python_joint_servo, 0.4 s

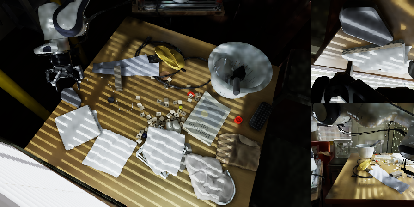R joints -50 68 11 -57 47 143 -88, 691 -541 76, 69 9 -71, -12 99 1, 88. Camera 1143 -170 834, -45 1 -89, 1 100 0
arm.servo_j([-0.870, 1.186, 0.189, -0.988, 0.815, 2.500, -1.538])
arm.gripper.move(0.088)

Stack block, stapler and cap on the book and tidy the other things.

arm.servo_j([-0.886, 1.315, 0.174, -0.774, 0.780, 2.412, -1.536])
